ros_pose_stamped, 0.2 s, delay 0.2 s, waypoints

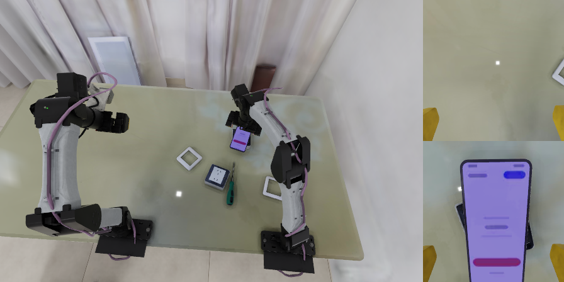R 435 -122 103, 19 -4 -98, -26 -97 -1, 94. L 283 352 306, 49 0 -87, -2 -100 -1, 94. Camera -104 -5 914, 50 2 -87, 8 -100 3
right_pose: {position: {x: 0.4349, y: -0.1220, z: 0.1029}, orientation: {x: 0.987, y: -0.130, z: 0.099, w: 0.009}}
right_gripper: {position: 0.0944}
left_pose: {position: {x: 0.2828, y: 0.3517, z: 0.3063}, orientation: {x: -0.968, y: 0.011, z: -0.251, w: 0.003}}
left_gripper: {position: 0.0944}

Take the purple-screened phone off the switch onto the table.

right_pose: {position: {x: 0.4324, y: -0.1224, z: 0.0976}, orientation: {x: 0.987, y: -0.130, z: 0.089, w: 0.016}}
